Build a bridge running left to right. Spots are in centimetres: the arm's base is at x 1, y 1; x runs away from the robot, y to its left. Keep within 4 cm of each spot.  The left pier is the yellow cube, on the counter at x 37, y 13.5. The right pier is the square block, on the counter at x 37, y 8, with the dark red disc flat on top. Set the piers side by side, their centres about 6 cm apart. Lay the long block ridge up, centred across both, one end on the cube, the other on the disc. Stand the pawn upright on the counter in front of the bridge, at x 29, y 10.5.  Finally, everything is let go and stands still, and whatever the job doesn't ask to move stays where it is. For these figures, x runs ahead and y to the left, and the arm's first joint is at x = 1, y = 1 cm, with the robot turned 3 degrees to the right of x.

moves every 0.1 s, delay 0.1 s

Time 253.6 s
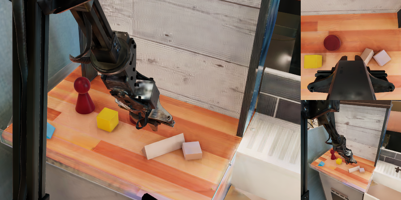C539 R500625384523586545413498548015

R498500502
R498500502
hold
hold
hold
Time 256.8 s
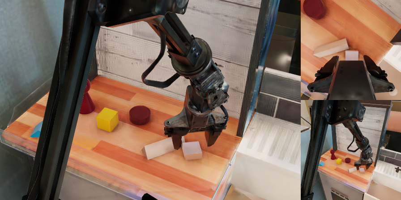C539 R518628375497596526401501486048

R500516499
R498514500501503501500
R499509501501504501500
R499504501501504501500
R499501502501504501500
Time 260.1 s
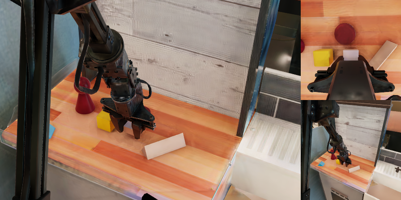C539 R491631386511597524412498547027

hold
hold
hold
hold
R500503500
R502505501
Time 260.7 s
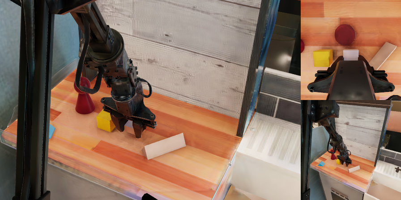C539 R491631387511596524411499546027

R501508501
R500508501
R501508500
R501505500
R501502500
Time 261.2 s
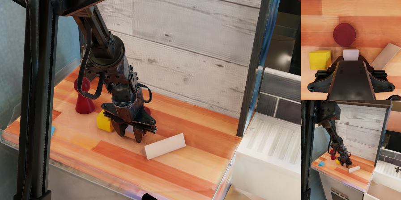C539 R491634387511596524411499545027

R500500500
hold
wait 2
R500500500500500500514
R500500499500500500513
R500500500500500500510
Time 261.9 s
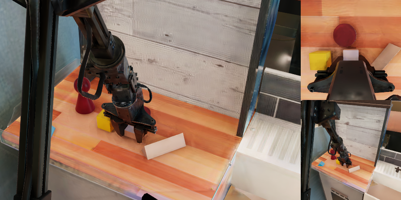C539 R491634387511596524411499545034

hold
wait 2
R500488502
R500476503499501501500
R502471512492502505500
R506469523486502509500
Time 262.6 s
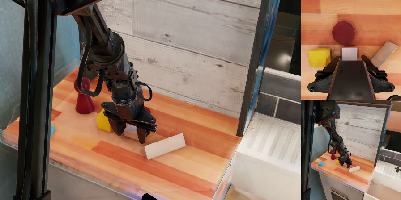C539 R492632387511598518410502544039

R505481533487503511500
R507496534489503510500
R503514518493503507500
R499522506498502505500
R496514500499502504500
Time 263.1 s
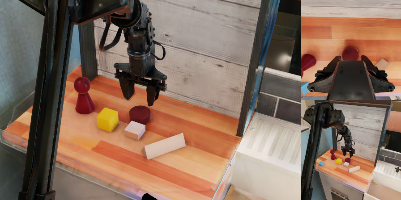C539 R495625400504600501410503544039

R496505500500502504500
R496500500501502503500
R496499501501502503500
R497498502501502503500
R497498502501502503500
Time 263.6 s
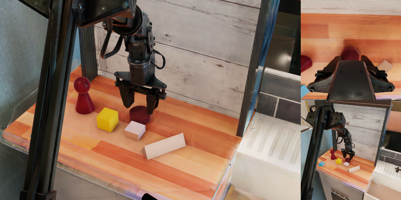C539 R495628399503600499410503544039

R497499500501501503500
R498499500
hold
hold
hold
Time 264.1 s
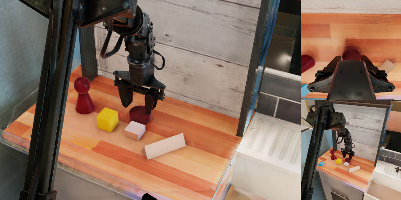C539 R494628399501600500411501545039

hold
R500505498499500500516
R500509496499501500516
R500511497500501500509
R500515496
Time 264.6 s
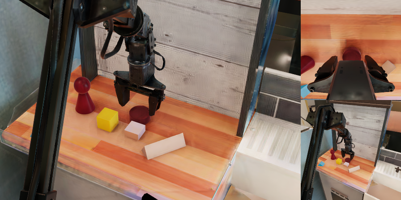C539 R494629399501600501411500545054

R499516497
R499516497
R499511498
R499506498
R499503499
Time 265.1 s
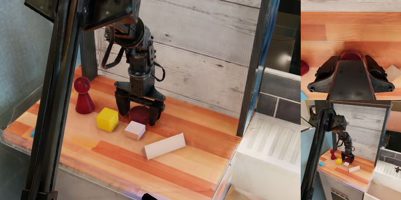C539 R494634399500600500411500545054

R499502499
R499502499
R499502499
hold
R500502499
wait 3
R500500500500500500472
R500500500500500500472
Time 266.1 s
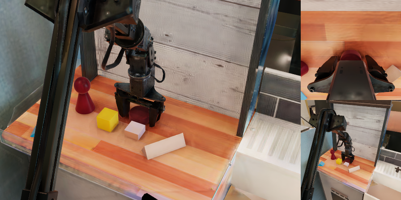C539 R494634399500600500411500545049

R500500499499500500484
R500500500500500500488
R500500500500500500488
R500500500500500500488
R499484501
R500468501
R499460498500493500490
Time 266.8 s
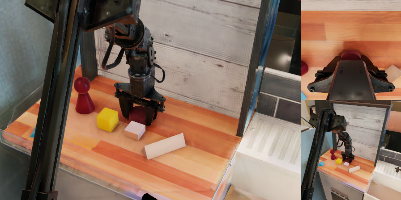C539 R494633398500600499411501545040

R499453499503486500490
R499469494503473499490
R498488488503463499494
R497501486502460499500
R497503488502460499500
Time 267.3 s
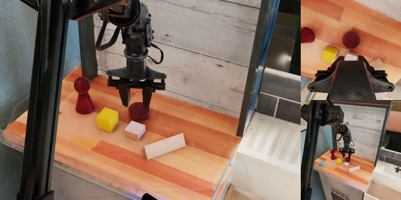C539 R494623393500600499400500503028

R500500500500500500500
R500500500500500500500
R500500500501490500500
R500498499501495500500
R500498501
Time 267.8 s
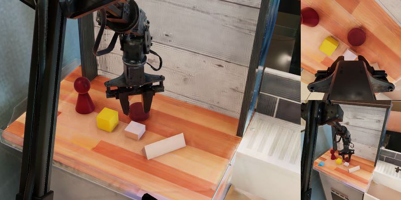C539 R494624391500600499402500481028

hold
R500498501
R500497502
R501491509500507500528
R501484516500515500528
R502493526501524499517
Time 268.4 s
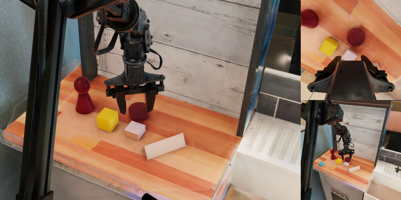C539 R494622393500600500401500487045

R501506530501529498500
R500524518499518498500
R500532506498505499500
R498521501
R498509501
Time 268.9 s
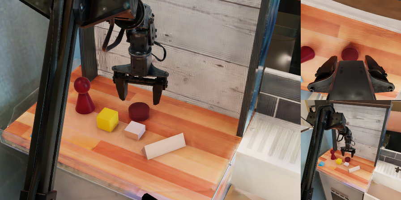C539 R495626402500600501402500520055

R499501502
R499500502
R498500502
R498500501
R499500502
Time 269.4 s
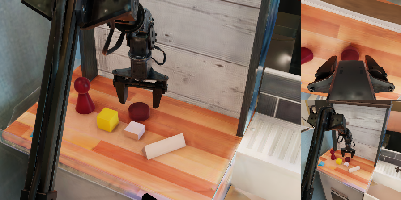C539 R495627402500600501402500520055

hold
hold
hold
hold
R500502498
R500505497499501500500
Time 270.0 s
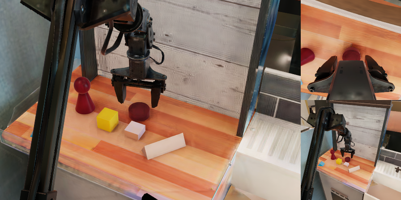C539 R494627402500600501402500520055

R500507496
R499508495
R499507496498500500500
R500508496
R501509498
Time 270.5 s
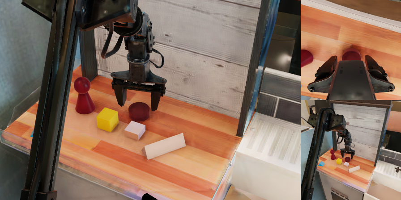C539 R494630402500600501402500521055

R500509499500500500500
R500509500
R501508500
R501509500
R501509500500500499500
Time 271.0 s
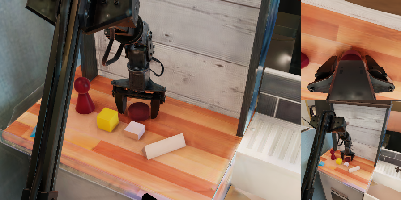C539 R494634402500600500402500521055

R501506501
R500504501
R500503499
R501503498
R500504498
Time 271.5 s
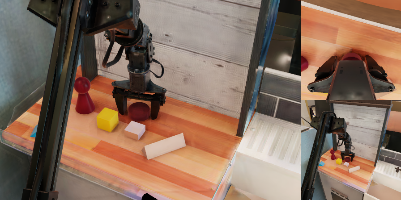C539 R494635403501600502402500522055

R500503498
R501503499
R500503499
R500502499
R500500500
R500500500
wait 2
R500496499501500500472
R499493498501500500471
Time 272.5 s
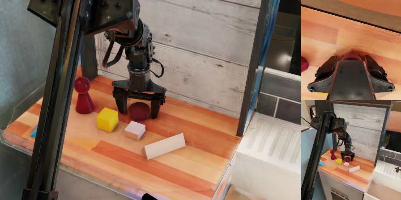C539 R494635403501600502402500522049

R499494499501500500483
R500495499501500500487
R501494500501500500487
R500495499500500500487
R501495499
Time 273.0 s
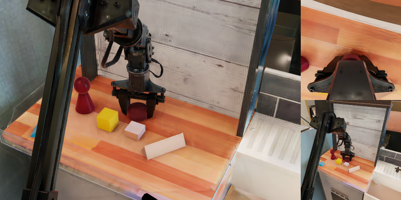C539 R494635403501600503402500522040

R501495499
R500496500
R500497500
hold
hold
hold
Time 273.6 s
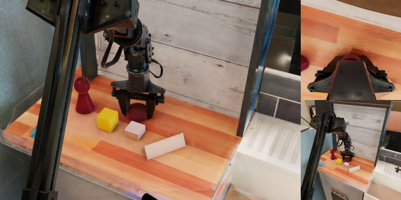C539 R494635402501600502402500522040

hold
R500491499
R499483499
R500472499500496500490
R500465499501492500490
R499472495502481500490
R499479491502473500490
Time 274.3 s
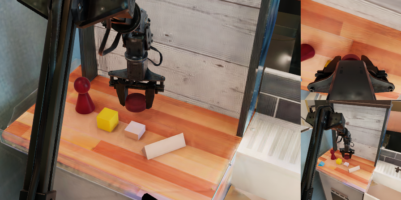C539 R493626400501600501401500513039

R498489488501471500490
R497492488501470500490
R496497488502471501490
R496500489502472501490
R496503491502475501490
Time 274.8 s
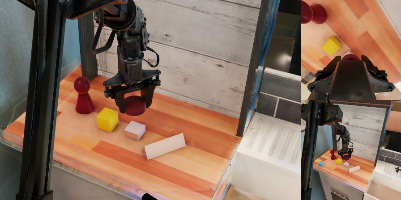C539 R493623393501600500409500459039

R497507492501477501490
R498513494500484501490
R498517496500491501490
R498512499500497501490
R498506500
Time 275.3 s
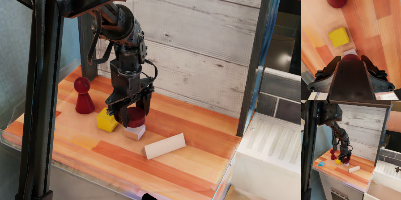C539 R493627390501600501426502433040

R499503501
R499502501
R498502501
hold
hold
hold
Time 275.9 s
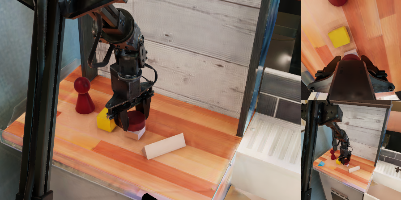C539 R493628389501600501426501433040

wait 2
R502500503
R504501505502501501490
R504503504
R504504503
R501506502
R501506501
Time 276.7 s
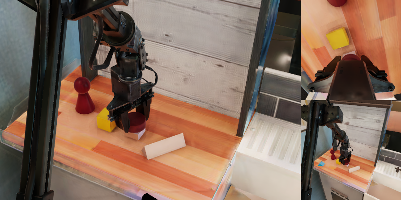C539 R493630390501600501427501431040

R501503501
hold
hold
hold
R500501500500502501514
R500501500500502500513
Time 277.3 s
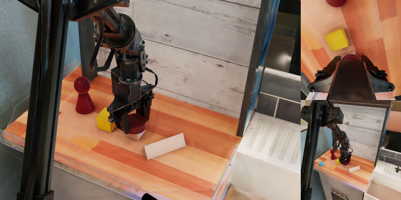C539 R493631390501600501427502432041

R500501500500501500510
hold
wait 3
R502486497500496500500
R503475493499491500500
R509476491500479500500
